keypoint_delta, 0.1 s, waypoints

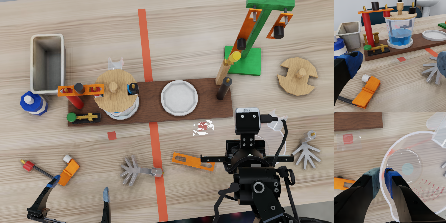R 151 711 109, 10 88 47, 99 -10 -1, 2. L -175 723 26, 25 -6 97, 97 6 -24, 93. Camera 817, 0 97 25, 100 0 0

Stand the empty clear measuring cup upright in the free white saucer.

R504476438487490517478492520
